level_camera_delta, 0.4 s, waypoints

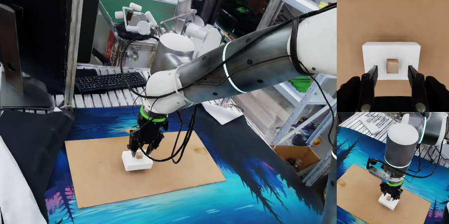R 117 733 715, 1 100 0, 93 -1 37, 48. Camera 812, 17 58 79, 96 -29 0

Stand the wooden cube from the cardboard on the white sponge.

R497486502501500501501
